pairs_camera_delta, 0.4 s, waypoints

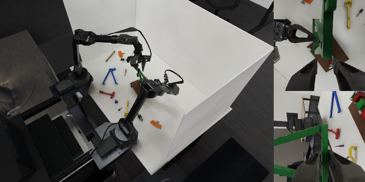R 70 -35 1301, -87 -17 46, 30 57 77, 10. L 24 -140 1229, 17 77 62, -96 -2 29, 25. Camera 1231, 0 -58 -81

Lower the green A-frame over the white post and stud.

R: position x=-11 y=+0 z=+1 rotation rx=+0.3 ry=-2.9 rz=+2.0 grip=-10 | L: position x=+2 y=-3 z=-4 rotation rx=-0.1 ry=+0.4 rz=-0.7 grip=-1
